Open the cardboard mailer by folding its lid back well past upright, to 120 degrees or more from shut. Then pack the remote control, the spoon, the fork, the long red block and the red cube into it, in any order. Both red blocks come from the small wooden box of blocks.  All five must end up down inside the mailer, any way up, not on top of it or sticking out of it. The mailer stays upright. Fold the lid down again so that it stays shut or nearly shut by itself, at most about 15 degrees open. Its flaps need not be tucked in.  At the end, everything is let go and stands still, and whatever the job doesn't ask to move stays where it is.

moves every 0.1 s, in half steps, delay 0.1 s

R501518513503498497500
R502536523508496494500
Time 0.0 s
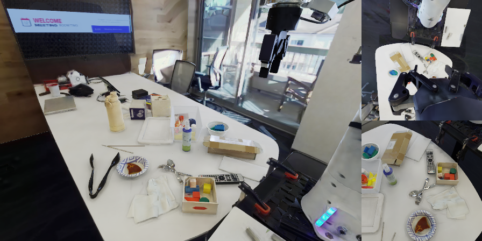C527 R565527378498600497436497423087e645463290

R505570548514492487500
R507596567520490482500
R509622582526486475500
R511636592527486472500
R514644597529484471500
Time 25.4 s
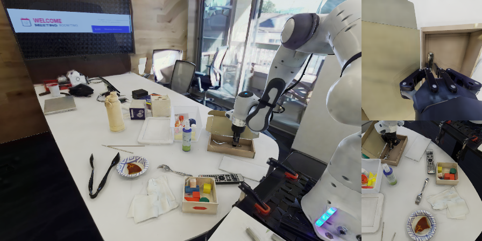C527 R585653476505598520476520405020e610499407

hold
R501472493
R500446487
R499412478
R497382470
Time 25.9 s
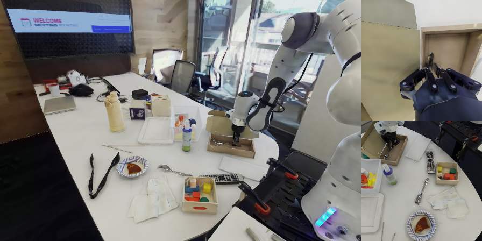C527 R585651477505598520476521405020e610497406

R479360450496502500525
R465352430494502501525
R426382397488506499521
R394414375484506499512
R367448361481508498500
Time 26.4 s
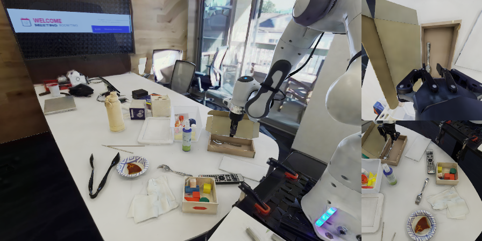C527 R575631473502598522475522406043e609482399

R356468360480508496500
R354478365480510496500
R357480372483510497500e422468465
R362482377483510497500e423476467
R363484380485510496500
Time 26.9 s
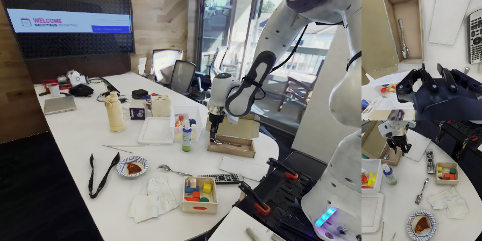C527 R543627451500599513471512405045e597476394

R363488380485510496500
R362494383485510496500
R364502391486510498500
R363512398486510498500
R384528415488508497500
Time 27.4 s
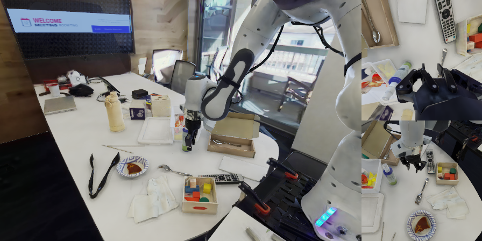C527 R514627430499600506466505406045e583477390

R404540430488506497500
R439560453489506496500
R465576472489504496500
R488570488491504495500
R498560496494502496500e471544509
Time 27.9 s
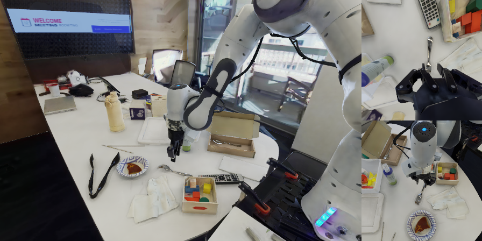C527 R498635418498600502463501407045e572484391

R500540500e478528504
R497524499
R496510495
R496502495
R497498495
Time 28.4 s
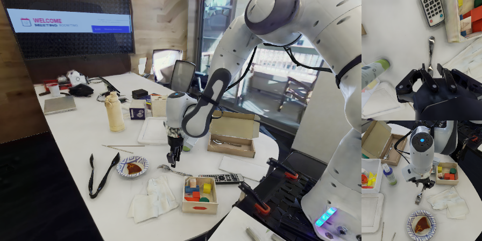C527 R498642419500600501463501407045e569490392

R498498492
R500498491
R500498491
R500498491
R500498491
R500498491
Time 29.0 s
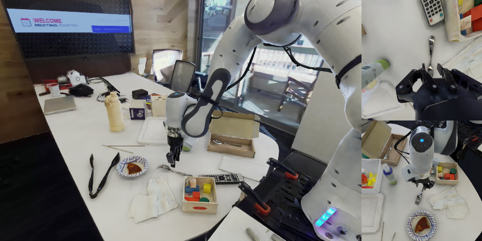C527 R498642419500600501462501408045e568491392

R501498493
R503498497
R505498497
R505498497
R505498497
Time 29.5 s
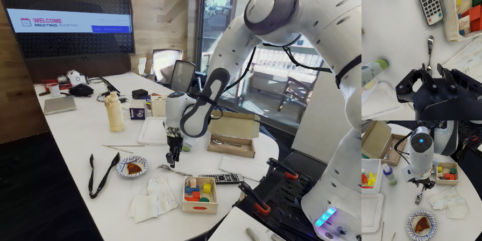C527 R497642418500600500463499407045e568491392

R504498498
R504498498
R504498498
R504498498
R504498498
R503512497500500500483
R500526496500500500483
R497536495500500500487
R493544494
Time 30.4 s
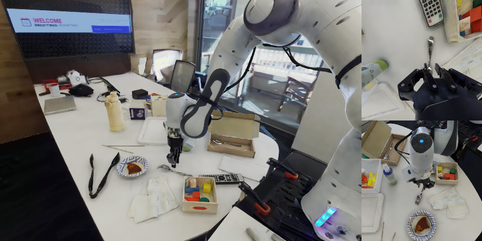C527 R498644418500600499463499407029e568491392

R491546500
R487546506
R486540509
R487536510
R487528510
